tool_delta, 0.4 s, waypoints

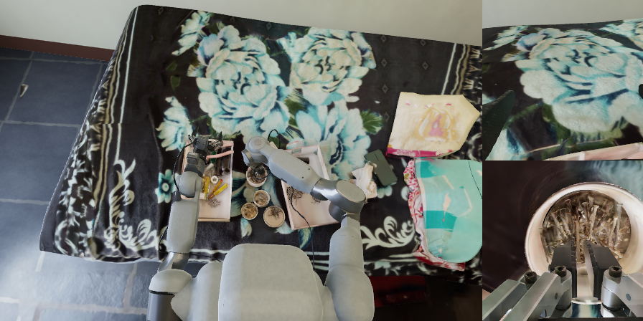R 67 1290 472, 0 100 0, 58 0 -81, 12. L -135 1139 627, 20 29 94, 98 1 -21, 100. Camera 1329, 0 92 39, 100 0 0

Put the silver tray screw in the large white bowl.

R502502485500500504501
